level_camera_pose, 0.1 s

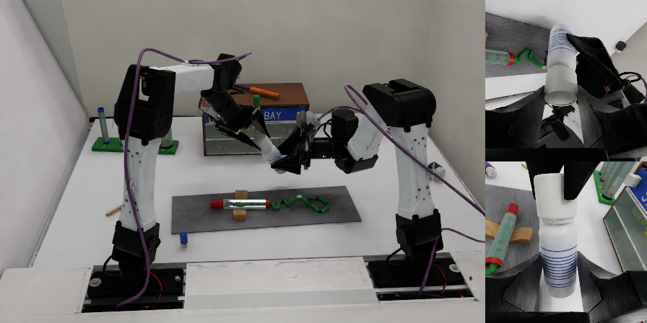R 89 723 1115, -100 4 4, 3 -24 97, 42. L 45 661 1102, 52 83 21, 60 -53 60, 39. Camera 822, 0 55 84, 100 0 0
R522681529400504504503476597042 L511665525552583521560447560039

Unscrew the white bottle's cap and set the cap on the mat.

R522681529400504504503476597000 L509663525551584520561448560000
